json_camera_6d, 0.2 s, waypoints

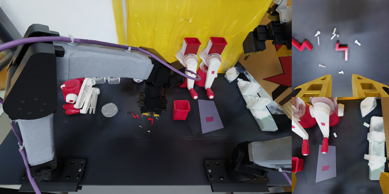R 360 -138 407, 1 23 97, 100 3 -2, 93. L 21 63 529, -1 60 80, 99 11 -7, 19. Camera 526, 1 -63 -78
{"right": {"position": [0.360, -0.138, 0.407], "rotation": [0.037, -0.973, 0.228, 0.999, 0.034, -0.016], "gripper": 0.093}, "left": {"position": [0.021, 0.063, 0.529], "rotation": [0.129, -0.796, 0.592, 0.992, 0.109, -0.069], "gripper": 0.019}}

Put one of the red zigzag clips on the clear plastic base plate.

{"right": {"position": [0.360, -0.138, 0.407], "rotation": [0.037, -0.973, 0.228, 0.999, 0.035, -0.016], "gripper": 0.093}, "left": {"position": [0.030, 0.073, 0.536], "rotation": [0.120, -0.780, 0.615, 0.993, 0.102, -0.064], "gripper": 0.018}}
